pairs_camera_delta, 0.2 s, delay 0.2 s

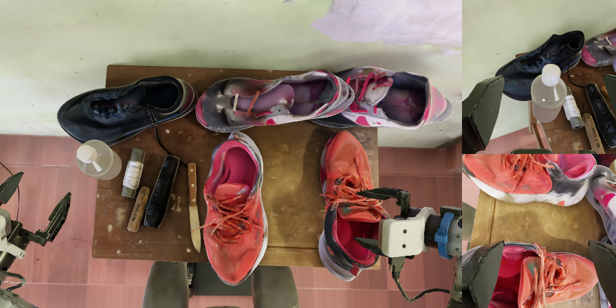R 211 102 684, -72 -8 69, 1 -99 -11, 71. L -294 54 662, 37 -81 45, 92 36 -12, 82. Camera 880, 2 -18 -98

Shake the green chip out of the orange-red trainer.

R: position x=-8 y=+5 z=+6 rotation rx=+2.7 ry=+4.6 rz=-18.9 grip=-5 | L: position x=+0 y=+0 z=+0
